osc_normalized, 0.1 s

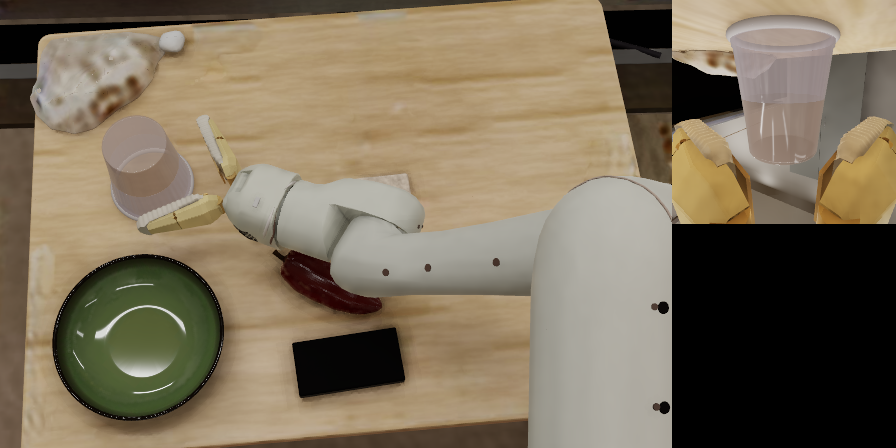R 638 182 88, 48 86 -17, -87 49 0, 134. Camera 159 15 1083, 37 -2 -93, -6 -100 0

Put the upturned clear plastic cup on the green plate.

[0.030, 0.047, -0.024, 0.000, 0.000, 0.000, -0.73]
